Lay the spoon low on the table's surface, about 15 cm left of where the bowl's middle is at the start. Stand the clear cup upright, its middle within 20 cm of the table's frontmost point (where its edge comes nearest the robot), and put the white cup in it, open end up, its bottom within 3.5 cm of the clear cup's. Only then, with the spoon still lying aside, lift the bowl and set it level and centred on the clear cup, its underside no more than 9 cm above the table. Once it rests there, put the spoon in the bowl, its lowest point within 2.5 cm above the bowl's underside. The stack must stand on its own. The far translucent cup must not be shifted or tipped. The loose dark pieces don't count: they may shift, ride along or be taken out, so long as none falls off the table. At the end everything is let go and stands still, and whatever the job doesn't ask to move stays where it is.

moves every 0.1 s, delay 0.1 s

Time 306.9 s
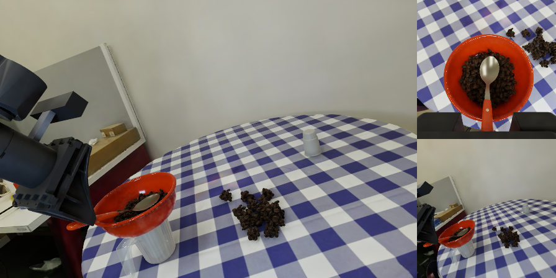C517 R441545331525580554590502457015

R503505502
R502504502499502500521
R501502501500501500521
R501500501500501500519
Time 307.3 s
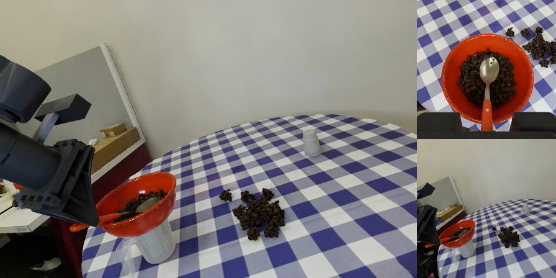C517 R442546332525581554590501457026

hold
hold
hold
R498496497
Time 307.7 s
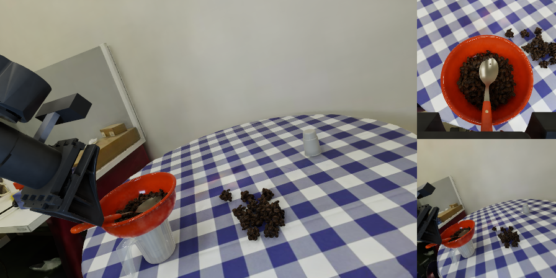C517 R442546332526580554590501456036

R497492494
R494482488502500499500
R492472484504500498500
R491460480508500495500
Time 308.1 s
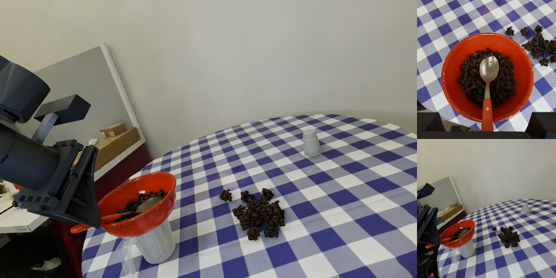C517 R441545331526580554590501456036

R491454479511500494500
R490453480513499494500
R489453482515497493500
R491467488510496495500
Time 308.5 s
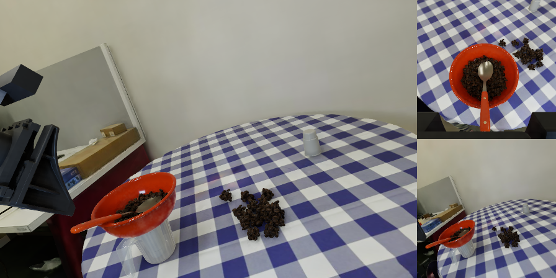C517 R439533325533572561588500453036

R492480494505496498500
R494491499501496500500
R496495499500496500500
R496494499501497500500
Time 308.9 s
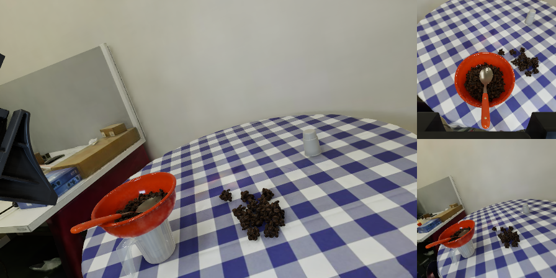C517 R438528323534567566588501453036

R497493499501497499500
R498493499
R499493499
R500496499
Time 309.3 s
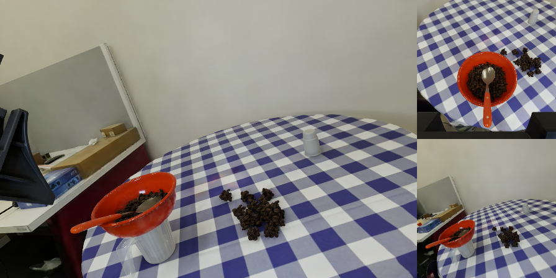C517 R437527323533567567590501456036

R500498499
hold
hold
hold
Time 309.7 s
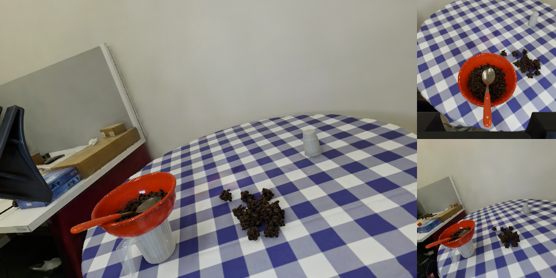C517 R437526323533566567590500456036

hold
hold
hold
hold
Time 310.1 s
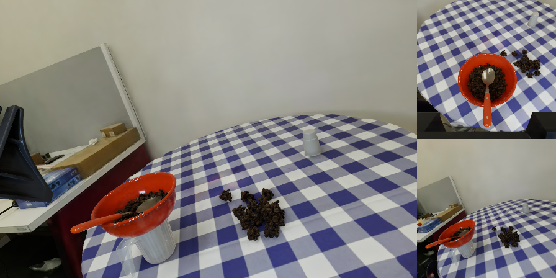C517 R437526323533566567590500456036

hold
hold
hold
hold
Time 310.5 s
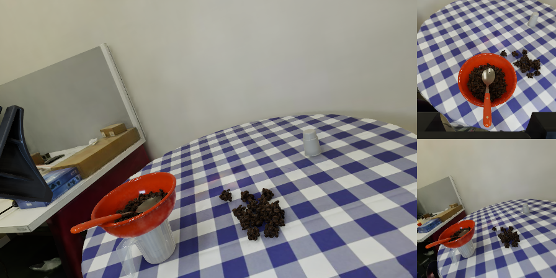C517 R437526323533566567590500456036

hold
hold
hold
hold
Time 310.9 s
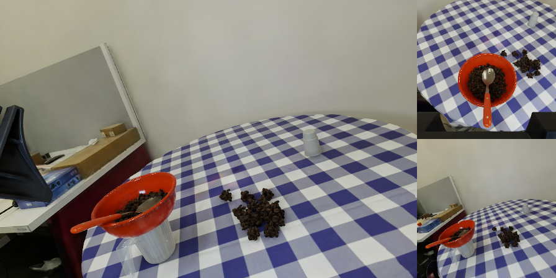C517 R437526323533566567590500456036

done
